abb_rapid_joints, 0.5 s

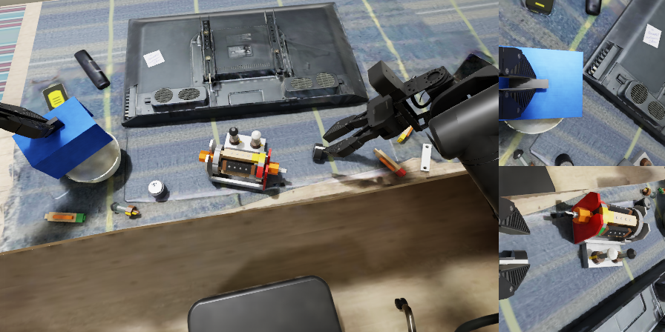R joints -30 -54 18 -113 -12 62 82, 456 -222 89, 5 62 -78, 92 -33 -20, 38. L joints -94 61 -76 -72 15 45 -85, 559 413 187, 20 -31 -93, -84 -54 0, 12. Camera 184 30 691, 38 -7 -92, -17 -98 0
T_ROB_R: MoveAbsJ [-30.4,-53.6,17.8,-112.5,-12.2,62.5,82.5], vmax, fine, tool0;
T_ROB_R: g_MoveTo 38.1;
T_ROB_L: MoveAbsJ [-93.6,61.4,-76.3,-72.5,15.0,45.3,-85.3], vmax, fine, tool0;
T_ROB_L: g_MoveTo 12.2;

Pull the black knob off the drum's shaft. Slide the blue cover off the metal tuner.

T_ROB_R: MoveAbsJ [-57.6,-40.8,45.7,-89.9,-9.4,76.0,101.2], vmax, fine, tool0;
T_ROB_R: g_MoveTo 39.6;
T_ROB_L: MoveAbsJ [-94.7,60.8,-75.4,-62.0,13.9,52.6,-81.7], vmax, fine, tool0;
T_ROB_L: g_MoveTo 0.0;
